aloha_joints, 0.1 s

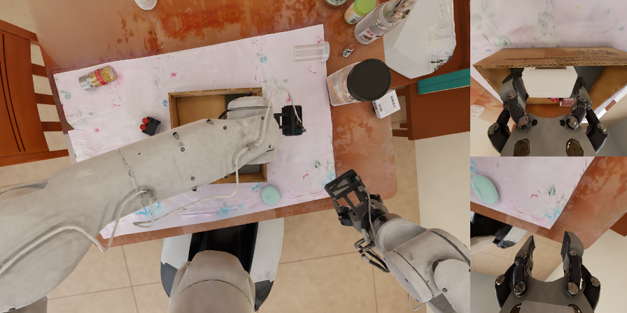R joints 4 -14 -20 -123 -14 6 63, 316 -270 114, 12 12 -98, 71 -71 0, 54. L joints -4 -87 28 -64 -1 -15 -58, 442 8 70, 1 -4 -100, -97 -25 0, 93. Camera 444 44 706, -13 -2 -99, 18 -98 0
[-0.073, -1.517, 0.493, -1.115, -0.023, -0.257, -1.004, 0.77, 0.075, -0.251, -0.350, -2.147, -0.250, 0.107, 1.094, 0.45]

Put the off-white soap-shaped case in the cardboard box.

[-0.038, -1.538, 0.509, -1.072, -0.004, -0.267, -0.981, 0.44, 0.075, -0.251, -0.350, -2.147, -0.250, 0.107, 1.094, 0.44]
